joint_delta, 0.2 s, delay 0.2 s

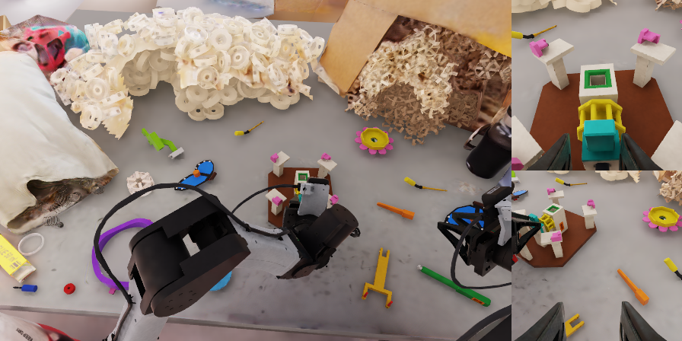R joints -47 88 64 -60 -65 -83, 298 -326 198, 70 58 -41, 64 -77 -1, 37. L joints -53 118 63 17 -53 -28, 393 -63 81, 92 11 -37, 9 -99 -6, 34. Camera -66 -12 752, 62 8 -78, 13 -99 0

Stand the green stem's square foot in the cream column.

R500500500500500500501 L500500502511497493501
